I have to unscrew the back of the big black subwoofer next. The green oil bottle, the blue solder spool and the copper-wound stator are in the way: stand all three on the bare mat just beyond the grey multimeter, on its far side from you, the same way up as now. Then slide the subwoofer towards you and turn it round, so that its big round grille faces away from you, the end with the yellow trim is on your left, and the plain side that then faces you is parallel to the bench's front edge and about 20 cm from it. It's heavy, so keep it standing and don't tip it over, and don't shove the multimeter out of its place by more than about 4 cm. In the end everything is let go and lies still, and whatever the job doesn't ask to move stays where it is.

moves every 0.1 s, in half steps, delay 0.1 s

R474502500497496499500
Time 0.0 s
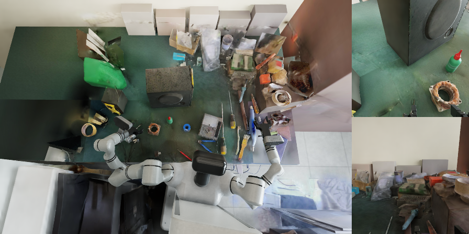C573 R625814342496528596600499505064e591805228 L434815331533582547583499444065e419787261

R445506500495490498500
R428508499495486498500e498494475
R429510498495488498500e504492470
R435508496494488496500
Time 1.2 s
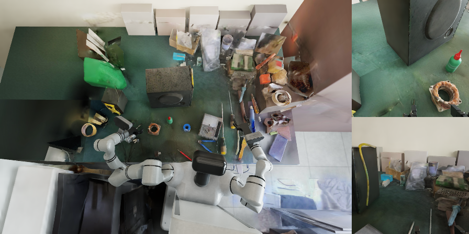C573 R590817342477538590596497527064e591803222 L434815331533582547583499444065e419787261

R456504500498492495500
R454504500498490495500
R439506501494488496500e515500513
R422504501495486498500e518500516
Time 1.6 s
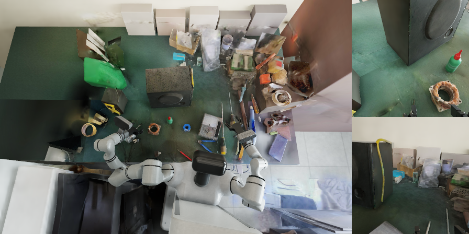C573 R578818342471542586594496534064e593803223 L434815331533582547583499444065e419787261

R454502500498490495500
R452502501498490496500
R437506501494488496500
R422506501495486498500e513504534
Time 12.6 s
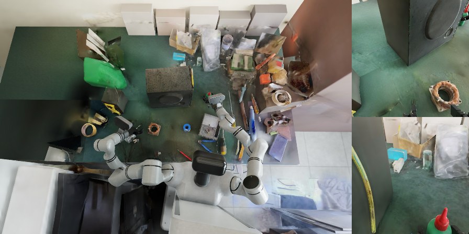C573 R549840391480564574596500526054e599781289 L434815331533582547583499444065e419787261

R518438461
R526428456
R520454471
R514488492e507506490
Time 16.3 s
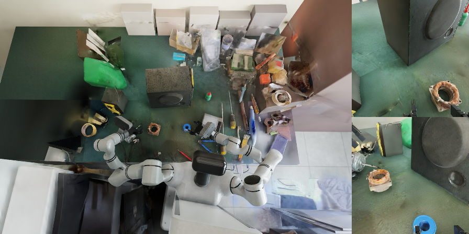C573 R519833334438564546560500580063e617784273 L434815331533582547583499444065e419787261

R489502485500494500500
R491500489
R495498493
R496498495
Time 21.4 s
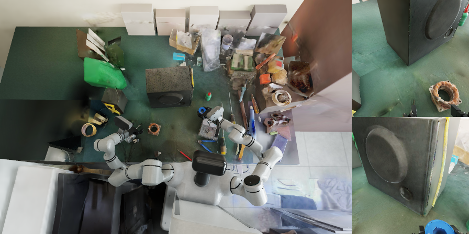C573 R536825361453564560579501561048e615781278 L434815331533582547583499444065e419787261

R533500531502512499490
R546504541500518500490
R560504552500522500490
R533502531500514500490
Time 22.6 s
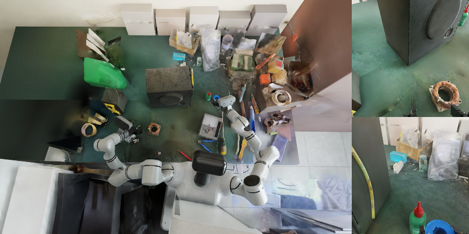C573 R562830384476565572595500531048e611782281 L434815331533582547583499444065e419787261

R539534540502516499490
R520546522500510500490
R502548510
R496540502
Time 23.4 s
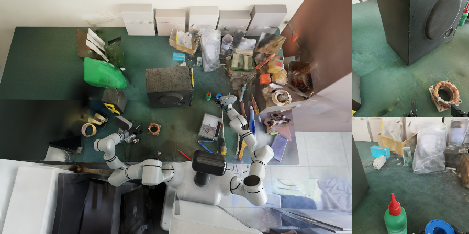C573 R568843390482564575597500523048e605786281 L434815331533582547583499444065e419787261

R502504499
R502500499500500500516
R502502499500500500516
R502500499500500500513
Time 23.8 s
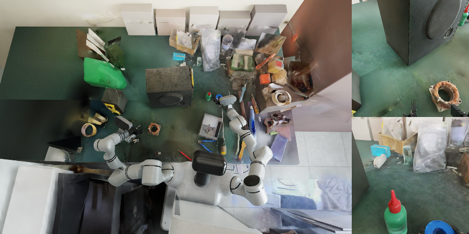C573 R568844390482564575597500523055e604787281 L434815331533582547583499444065e419787261

R504504498
R504504498
R502504499
hold
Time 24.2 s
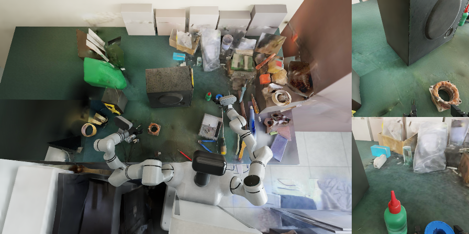C573 R568844390482564575597500523062e605787280 L434815331533582547583499444065e419787261

R503482488
R505462476
R513442466
R517436460
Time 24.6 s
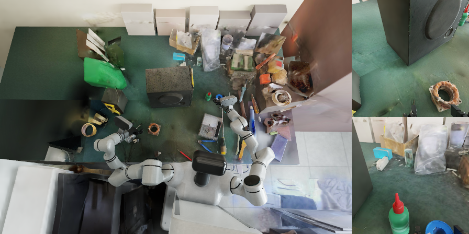C573 R568838387482564575597501523062e607787279 L434815331533582547583499444065e419787261

R514460477
R510490493
R504502498
hold
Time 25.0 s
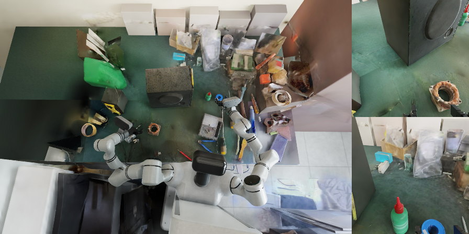C573 R570832383482564575597500523062e611786276 L434815331533582547583499444065e419787261

hold
R478498490499496498478
R456498480497490499478
R435498472497484499484
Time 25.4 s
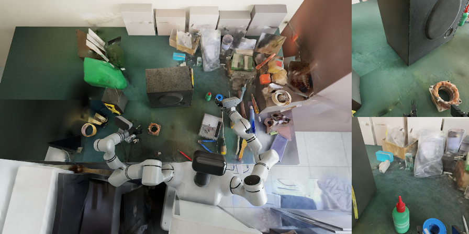C573 R568832381481565574597500525050e611786276 L434815331533582547583499444065e419787261

R431498471497484497500
R431498471497484497500
R431496471497484499500
R430498470497484499500
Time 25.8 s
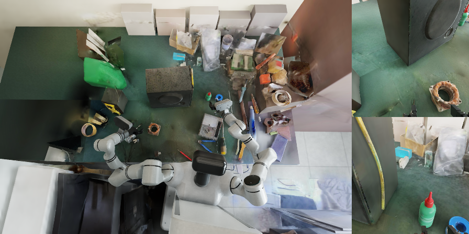C573 R555831376475567570594499535041e609786278 L434815331533582547583499444065e419787261

R425498469497484497500
R453498482497490499500e477508508
R453496482499490498500e478508505
R443498475497488499500
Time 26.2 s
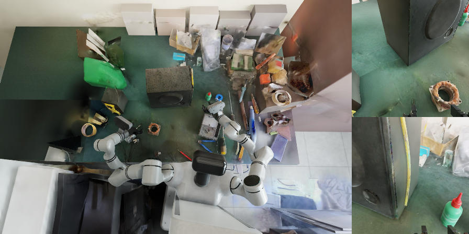C573 R544831371470568566590498543041e605787280 L434815331533582547583499444065e419787261

R425496469497482499500
R454496481497490499500
R454498479497490499500
R441498476498486496500
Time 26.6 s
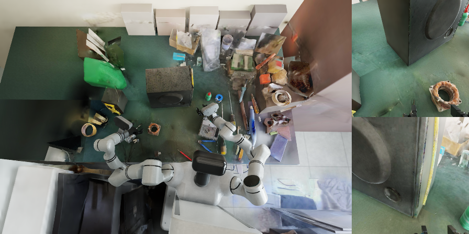C573 R533831366465570562586498550041e601787283 L434815331533582547583499444065e419787261

R425496469497482497500
R454498479497490499500
R456500480499490498500
R443500475499486498500
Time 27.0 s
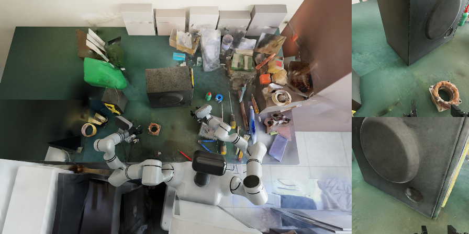C573 R523830362461571558582498557041e597786286 L434815331533582547583499444065e419787261

R425496468497482499500e473480527
R454498479497490499500e486478523
R455496483499490498500
R446498478498488496500
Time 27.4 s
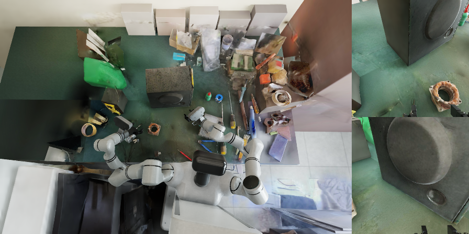C573 R512830357457573554577498564041e593783289 L434815331533582547583499444065e419787261

R426496465497482497500
R453498477497488499500
R456498480497490499500e480476520
R444500477497488497500e472468525
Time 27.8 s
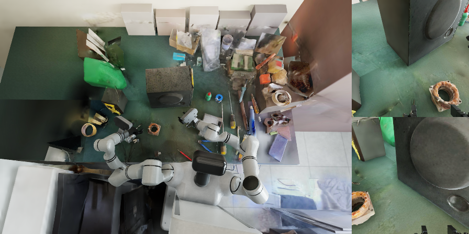C573 R502830352454574548571498571041e587781292 L434815331533582547583499444065e419787261

R427494469499482498500
R454496479500490500500
R453498477497490499500
R443498475497486497500e463466521
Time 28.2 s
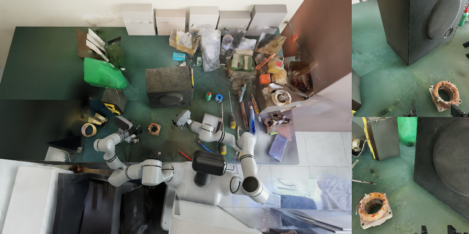C573 R492830348451576543565498576041e581776296 L434815331533582547583499444065e419787261

R426494465497482499500e455458522
R454496481499490498500
R460498483499490498500
R455500478497490499500
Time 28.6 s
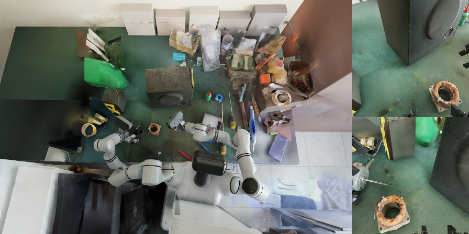C573 R481829343449577538558499581041e574770299 L434815331533582547583499444065e419787261

R449496474498490501500e465470509
R458496479497490499500e472466510
R471494489499492498500
R477496493500496500500
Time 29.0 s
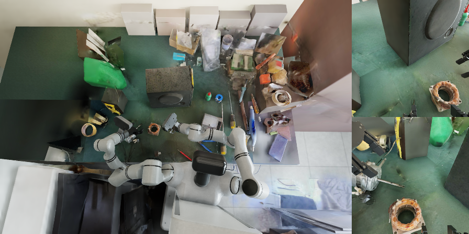C573 R473829339447578533553500585041e568766300 L434815331533582547583499444065e419787261

R477500488500494500500
R480498489e485474506
R481498491498496501500e486468508
R483494496
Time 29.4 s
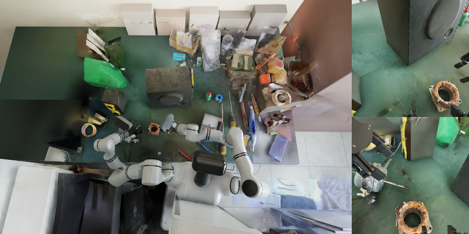C573 R469829337446579531550500587041e565763300 L434815331533582547583499444065e419787261

R486496497500498500500
R486500493
R490500493
R494498496e496486502
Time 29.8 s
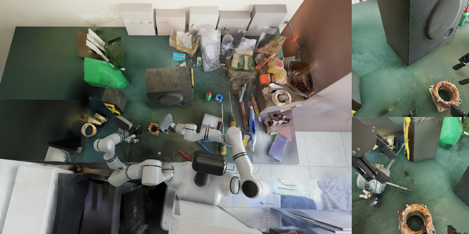C573 R467829337446579530549500587041e563761301 L434815331533582547583499444065e419787261

R497498499e497486503
R498496501
hold
hold
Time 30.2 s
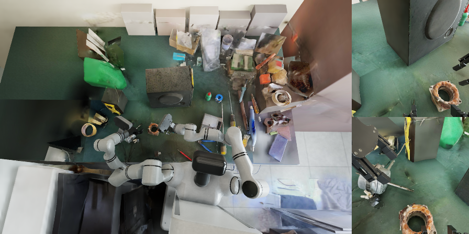C573 R467829336446579530549500587041e563760301 L434815331533582547583499444065e419787261

hold
R484516507
R470532516
R466538513
R468536507
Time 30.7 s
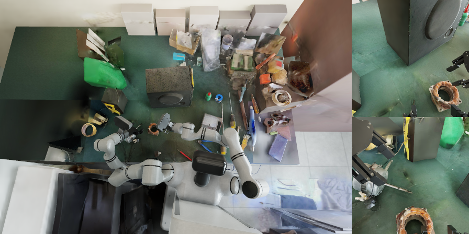C573 R464833339446579531549499587041e558761299 L434815331533582547583499444065e419787261

R470536507e454500481
R472536506e452490480
R482518504
R491504500
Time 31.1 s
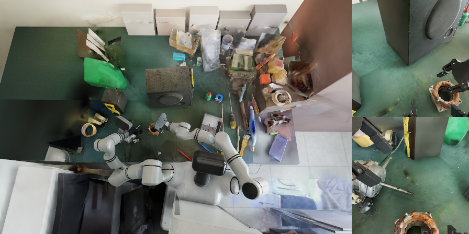C573 R459840341446579530549500587041e550761295 L434815331533582547583499444065e419787261

R497500499500498500460
R500500500500498500460
R499498498500500500472
R501498502500502500485
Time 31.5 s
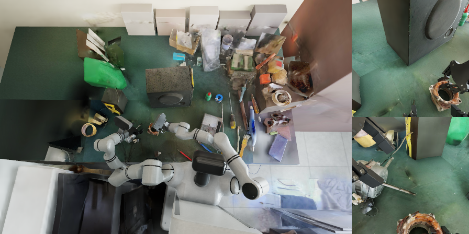C573 R458840341446579530548500588016e549761295 L434815331533582547583499444065e419787261

R501500502500500500485
R501500502500500500485
R501482502
R501462502
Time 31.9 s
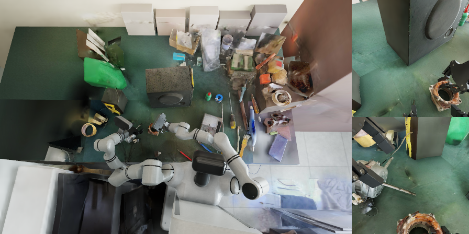C573 R458840341446579529548500588016e549760295 L434815331533582547583499444065e419787261

R497442503
R495432504
R495438504
R495446504
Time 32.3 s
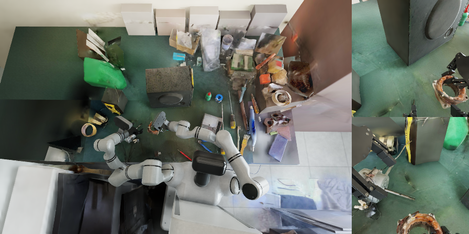C573 R459830341447579530548500587016e551755297 L434815331533582547583499444065e419787261

R496470502
R494484501e499482503
R495494498e498488501
R491490500
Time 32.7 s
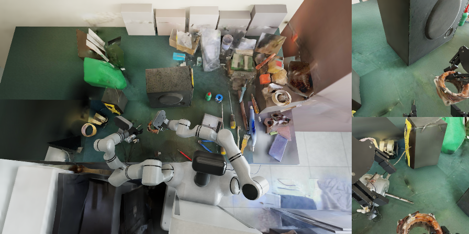C573 R459826341447580530549500587016e552751298 L434815331533582547583499444065e419787261

R492492501
R494492501
R496496500
hold
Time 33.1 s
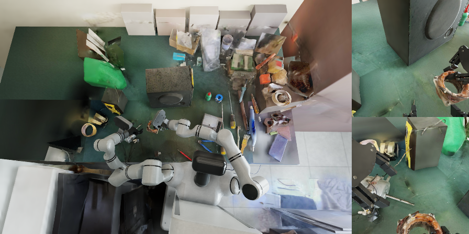C573 R459825341446579530548500588016e552751298 L434815331533582547583499444065e419787261

hold
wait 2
R526496508500504500490
R548494516500508500490
R569490529502510499490
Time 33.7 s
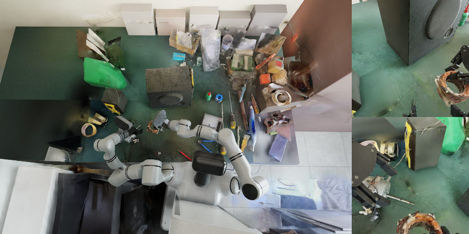C573 R461825341446579530550501587016e554750300 L434815331533582547583499444065e419787261

R574488533502510499490
R575488532502510499490
R549492522502506499490
R550494520502506499490
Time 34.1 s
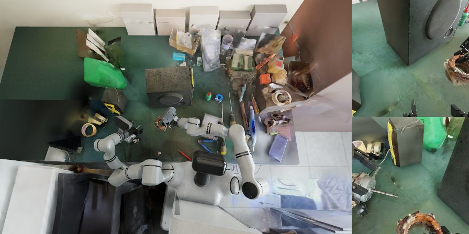C573 R474823346448579534555500583016e566747304 L434815331533582547583499444065e419787261

R561492519500508500490
R576492530501510497490
R552492525502508499490
R550496520500508500490
